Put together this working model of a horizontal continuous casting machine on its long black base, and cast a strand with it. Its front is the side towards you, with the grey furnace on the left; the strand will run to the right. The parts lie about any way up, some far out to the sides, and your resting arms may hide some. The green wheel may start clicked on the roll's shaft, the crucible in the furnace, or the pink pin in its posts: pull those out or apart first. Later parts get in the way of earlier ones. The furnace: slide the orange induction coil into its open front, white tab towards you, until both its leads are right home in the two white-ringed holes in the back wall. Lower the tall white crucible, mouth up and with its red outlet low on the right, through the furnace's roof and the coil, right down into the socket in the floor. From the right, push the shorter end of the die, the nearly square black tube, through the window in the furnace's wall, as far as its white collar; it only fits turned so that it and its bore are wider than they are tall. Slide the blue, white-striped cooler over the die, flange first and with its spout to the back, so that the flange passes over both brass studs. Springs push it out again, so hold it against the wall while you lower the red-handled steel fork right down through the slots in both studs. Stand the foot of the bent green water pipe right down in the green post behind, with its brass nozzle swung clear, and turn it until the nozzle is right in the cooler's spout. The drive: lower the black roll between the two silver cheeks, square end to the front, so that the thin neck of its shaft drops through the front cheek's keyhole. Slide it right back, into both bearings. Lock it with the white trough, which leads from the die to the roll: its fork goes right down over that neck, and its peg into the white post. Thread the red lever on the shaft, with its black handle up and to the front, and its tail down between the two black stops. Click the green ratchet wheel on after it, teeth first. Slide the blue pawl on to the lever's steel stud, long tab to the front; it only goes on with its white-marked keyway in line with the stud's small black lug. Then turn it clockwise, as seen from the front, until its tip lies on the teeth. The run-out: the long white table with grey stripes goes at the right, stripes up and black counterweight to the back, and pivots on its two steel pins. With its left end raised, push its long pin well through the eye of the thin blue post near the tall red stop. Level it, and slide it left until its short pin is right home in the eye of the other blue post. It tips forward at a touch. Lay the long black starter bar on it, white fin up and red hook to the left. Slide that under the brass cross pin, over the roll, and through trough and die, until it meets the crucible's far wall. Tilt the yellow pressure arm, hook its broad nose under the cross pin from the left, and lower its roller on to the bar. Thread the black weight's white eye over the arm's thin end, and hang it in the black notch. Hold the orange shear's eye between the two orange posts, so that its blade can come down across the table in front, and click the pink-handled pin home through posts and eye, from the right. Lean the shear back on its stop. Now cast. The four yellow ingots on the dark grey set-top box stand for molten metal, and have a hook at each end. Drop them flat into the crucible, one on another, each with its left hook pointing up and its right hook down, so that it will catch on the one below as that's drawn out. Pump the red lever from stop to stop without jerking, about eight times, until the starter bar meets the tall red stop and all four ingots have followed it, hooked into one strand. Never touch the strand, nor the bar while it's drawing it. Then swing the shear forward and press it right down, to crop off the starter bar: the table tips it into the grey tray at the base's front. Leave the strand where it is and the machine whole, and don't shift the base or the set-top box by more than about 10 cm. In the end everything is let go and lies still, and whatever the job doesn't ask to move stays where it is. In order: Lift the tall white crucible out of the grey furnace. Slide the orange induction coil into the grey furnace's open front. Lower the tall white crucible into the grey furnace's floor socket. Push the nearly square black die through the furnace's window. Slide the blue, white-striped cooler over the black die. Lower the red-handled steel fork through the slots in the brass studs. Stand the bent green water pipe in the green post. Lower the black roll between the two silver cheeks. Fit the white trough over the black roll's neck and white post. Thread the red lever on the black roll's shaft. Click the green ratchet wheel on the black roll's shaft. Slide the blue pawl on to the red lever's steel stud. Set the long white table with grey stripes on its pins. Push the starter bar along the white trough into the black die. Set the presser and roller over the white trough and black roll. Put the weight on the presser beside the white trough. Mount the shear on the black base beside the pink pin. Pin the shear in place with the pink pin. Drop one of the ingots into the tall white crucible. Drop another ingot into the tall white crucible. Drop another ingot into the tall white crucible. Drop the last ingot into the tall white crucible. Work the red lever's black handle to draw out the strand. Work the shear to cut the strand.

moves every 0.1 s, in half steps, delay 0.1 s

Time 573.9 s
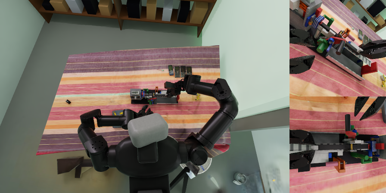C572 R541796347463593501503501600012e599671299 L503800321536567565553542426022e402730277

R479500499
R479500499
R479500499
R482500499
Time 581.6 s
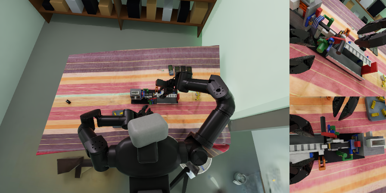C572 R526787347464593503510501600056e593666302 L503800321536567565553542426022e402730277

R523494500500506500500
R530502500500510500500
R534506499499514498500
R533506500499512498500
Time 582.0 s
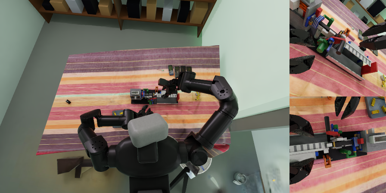C572 R531786348464593505515501599056e596665300 L503800321536567565553542426022e402730277

R530504500499512498500
R533504500499512498500
R530504500499510498500e523510485
R530504500499512498500e523510485
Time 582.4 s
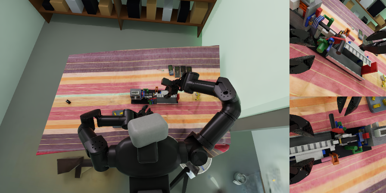C572 R537786348466594507524502597056e599665298 L503800321536567565553542426022e402730277

R526504501500512500500
R527506499500510500500
R532506499499512498500
R532506499499512498500
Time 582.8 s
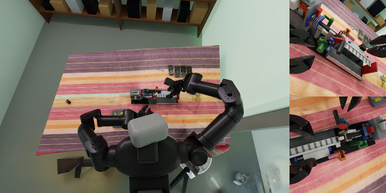C572 R542787348467594509531502595056e603667295 L503800321536567565553542426022e402730277

R531504501500512500500
R530504500500512500500
R530504500499510498500
R530504500499510498500
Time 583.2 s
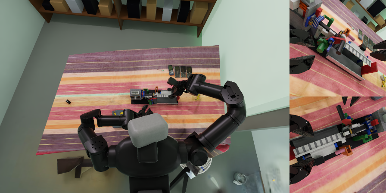C572 R548788348468594512539502592056e606667292 L503800321536567565553542426022e402730277

R533504500499512498500
R534504502499514498500
R532504503499512498500
R532504503500512500500
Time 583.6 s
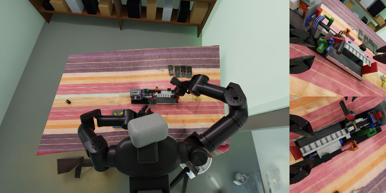C572 R554789348470594513546502589056e609668290 L503800321536567565553542426022e402730277

R531504501500512500500
R533506500499512498500
R531504501499512498500
R534504502499512498500
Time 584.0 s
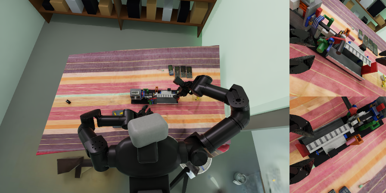C572 R559790348471594515553502585056e611668287 L503800321536567565553542426022e402730277

R534504502499512498500
R534506502500512497500
R534504502502512499500
R530504500500512500500
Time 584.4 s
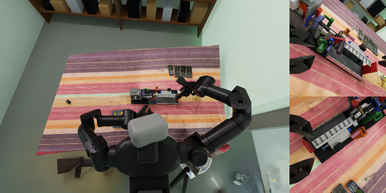C572 R565790348473595518560502580056e613669285 L503800321536567565553542426022e402730277

R530504500499512498500
R531504501499512498500
R532504503499512498500
R534506502499512498500
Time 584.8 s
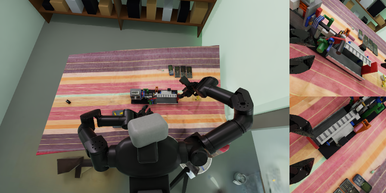C572 R571791348475595519566502575056e615670283 L503800321536567565553542426022e402730277

R534504502500512500500e515514483
R536506501500512500500e514514482
R528506501500512500500
R528506501499512498500
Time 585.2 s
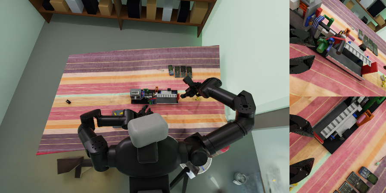C572 R577792349477595521572502569056e618672280 L503800321536567565553542426022e402730277

R532506499499512498500
R534506499499512498500
R534506499499512498500
R534504502499512498500
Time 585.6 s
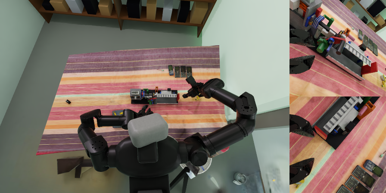C572 R583793349480595522578502563056e619673278 L503800321536567565553542426022e402730277

R533506500499512498500
R531504501499512498500
R532506499499512498500
R533506500499512498500
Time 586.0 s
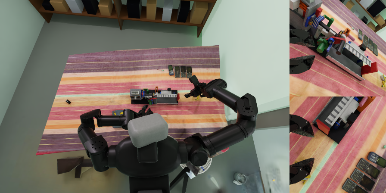C572 R588793349482596523583502556056e620673277 L503800321536567565553542426022e402730277

R533506497499512498500
R533506497500512500500
R535508496500512500500
R534506499499512498500
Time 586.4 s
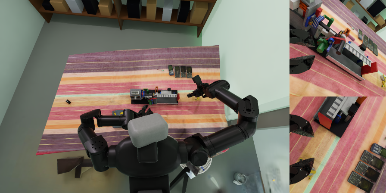C572 R594794349484596524587502550056e621674275 L503800321536567565553542426022e402730277

R530506500499512498500
R530506500499512498500
R533508497499512498500
R534506499499512498500
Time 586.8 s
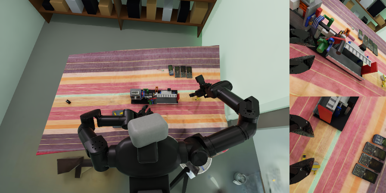C572 R600795350487596525591501542056e622675274 L503800321536567565553542426022e402730277

R533508497499512498500
R533508497499512498500
R532508496499512498500
R530506497499510498500
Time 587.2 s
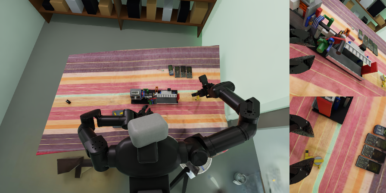C572 R606795350490596526594500535056e622676273 L503800321536567565553542426022e402730277

R519506495497508500500
R519506495497508500500
R520506497499506498500
R522504499502506499500
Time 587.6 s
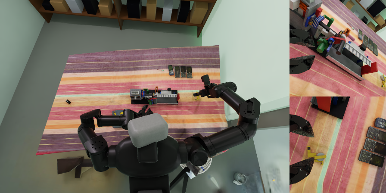C572 R610796350492596525596500529056e622676273 L503800321536567565553542426022e402730277

R519504498500506500500
R519504498499506498500
R516504498499506498500
R513506498
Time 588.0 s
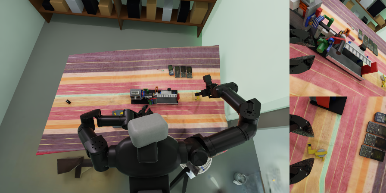C572 R613796350493596526597500526056e623677273 L503800321536567565553542426022e402730277

R513504498500504500500
R512504499500506500500
R512504499
R512502499500504500500
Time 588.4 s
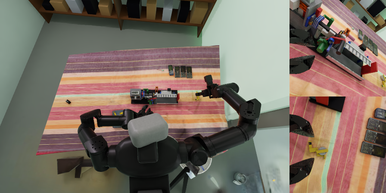C572 R615797350494596526597500522056e623677272 L503800321536567565553542426022e402730277

R512502499
R512502499500504500500
R512504499499504498500
R512504499497504500500
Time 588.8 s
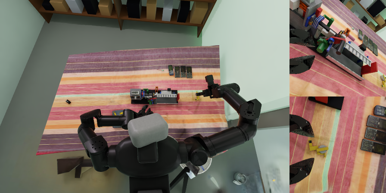C572 R617797350495596526598499520056e623677272 L503800321536567565553542426022e402730277

R512504499500504500500
R512502499500504500500e502508496
R509504498
R506502501
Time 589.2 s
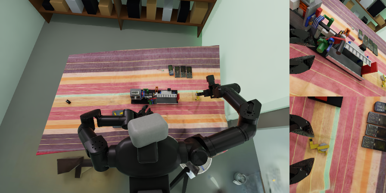C572 R619798350496597526598499518056e623678272 L503800321536567565553542426022e402730277

hold
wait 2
R500512503
R499524506497502500500
R499530506
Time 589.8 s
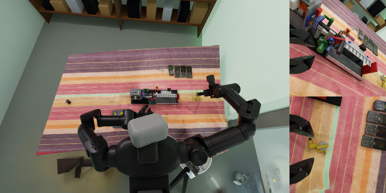C572 R619799350496597526599499517056e622678274 L503800321536567565553542426022e402730277

R500530507
R501530504
R500522500
R500522503497500500500
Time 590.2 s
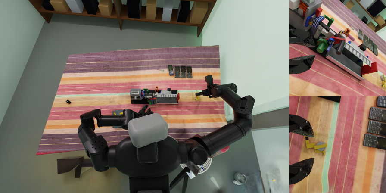C572 R619804352496597525599499517056e619680278 L503800321536567565553542426022e402730277

R498526507
R499530508497498500500
R501532504
R502530506
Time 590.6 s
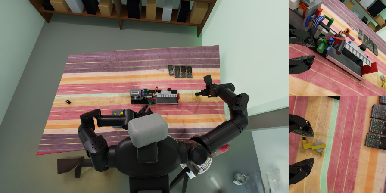C572 R619809353496597523599500517056e617683283 L503800321536567565553542426022e402730277

R500522503497500500500
R500524503
R498526507
R500532503
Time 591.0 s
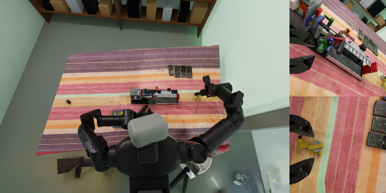C572 R619814354496597522598500517056e614686286 L503800321536567565553542426022e402730277

R500522503
R500518500
R498516504
R500516503
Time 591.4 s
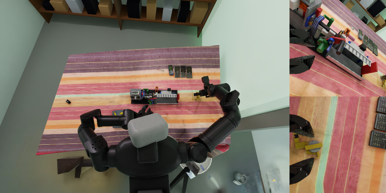C572 R619819355496597522598500517056e612689288 L503800321536567565553542426022e402730277

R500514503
R500508503500500500460
R498504501500500500460
R498500501500500500460
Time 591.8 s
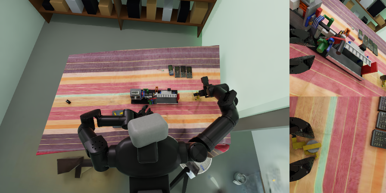C572 R619821355497597522598500517044e610691289 L503800321536567565553542426022e402730277

R498500501500500500462
R500500500500500500462
R500500500500500500462
R500488500
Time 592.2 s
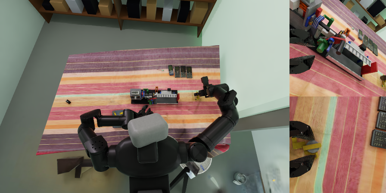C572 R619821356496597522598500517039e610690289 L503800321536567565553542426022e402730277

R498476501
R501476504
R502476503
R502474499
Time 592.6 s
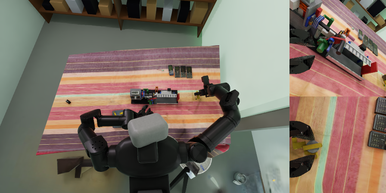C572 R618817356496597522598500517039e612688288 L503800321536567565553542426022e402730277

R503468500
R500468503
R502480503
R501480502
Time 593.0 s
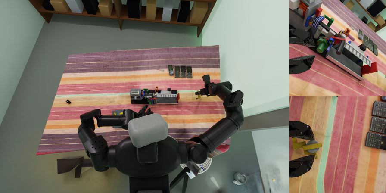C572 R618812356496597522598500517039e614685286 L503800321536567565553542426022e402730277

R502476499
R502468503
R502468503
R501468502
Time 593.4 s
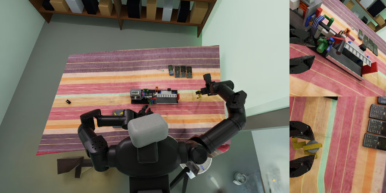C572 R618807355496598522598500517039e615682285 L503800321536567565553542426022e402730277

R501476502
R501488502
R503496500
hold
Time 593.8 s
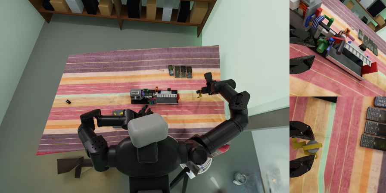C572 R618803356496597522598500517039e616680283 L503800321536567565553542426022e402730277

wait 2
R503488500
R503476500
R500468503
R500468503
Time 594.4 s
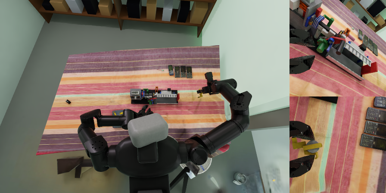C572 R619800355496598522598500517039e617678282 L503800321536567565553542426022e402730277

R498468501
R498470501
R500470503
R500470503
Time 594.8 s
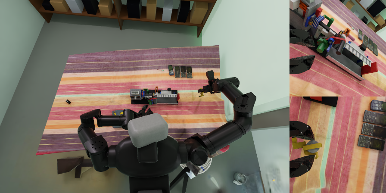C572 R619794355496598522598500517039e618676280 L503800321536567565553542426022e402730277

R501470502
R501470502
R500470503
R498468501
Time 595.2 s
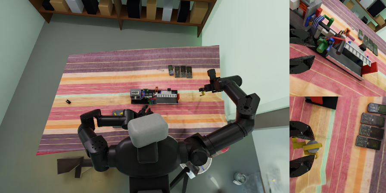C572 R619789355496598522598500517039e619673278 L503800321536567565553542426022e402730277

R498468501
R500480503
R500480503
R500474500
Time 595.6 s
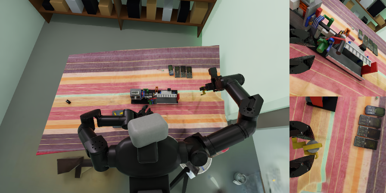C572 R619783355496598522598500517039e620671277 L503800321536567565553542426022e402730277

R500468503
R500468503
R498468504
R498468504
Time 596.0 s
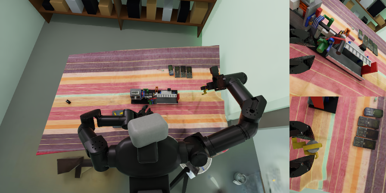C572 R619778355497598521599500517039e620670275 L503800321536567565553542426022e402730277

R498468504
R498478504
R499478506
R498474501
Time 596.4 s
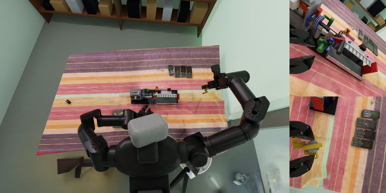C572 R619773355497598522599500517039e621668274 L503800321536567565553542426022e402730277

R498468504
R498466504
R498466504
R496468505
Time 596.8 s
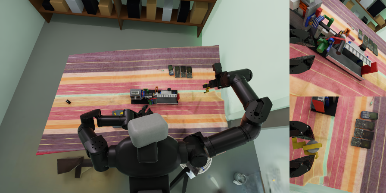C572 R619767355497598521599499517039e621666273 L503800321536567565553542426022e402730277

R498468504
R497478502
R498476504
R498474501
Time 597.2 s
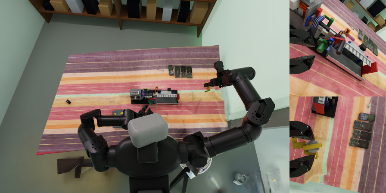C572 R619762355497598522598499517039e621665272 L503800321536567565553542426022e402730277

R498468504
R498466504
R499466506
R498466507
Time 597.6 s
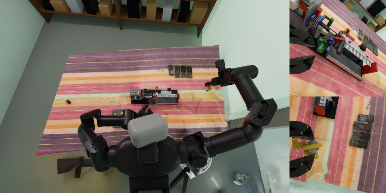C572 R619757355497598521599500517039e621663272 L503800321536567565553542426022e402730277

R498466504
R498476504
R498490504
hold
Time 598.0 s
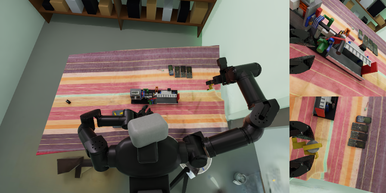C572 R619752355497598522598500517039e620661271 L503800321536567565553542426022e402730277

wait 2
R488498504e498498504
R457500510501496504490e493498510
R415504517498492511490e487496522
R371510518498488517490e479496536
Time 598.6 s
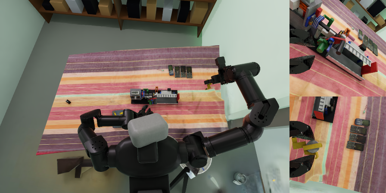C572 R613752357494597522598502519039e619661273 L503800321536567565553542426022e402730277

R335514515496484521490e471498545
R306518502491482527490e466504554
R280520489487482530490e460512560
R266520470484484532490e456518561
